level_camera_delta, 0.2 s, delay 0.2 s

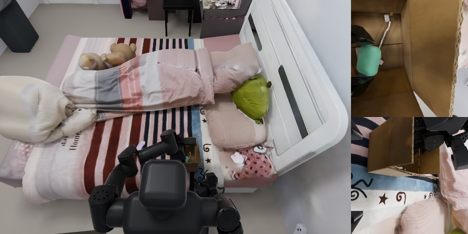R 182 1226 373, -15 55 82, 99 2 17, 105. L 70 1278 493, 36 88 -30, -9 -29 -95, 55. Camera 1360, 1 83 55, 100 -1 0

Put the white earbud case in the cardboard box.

L501513497500501500487
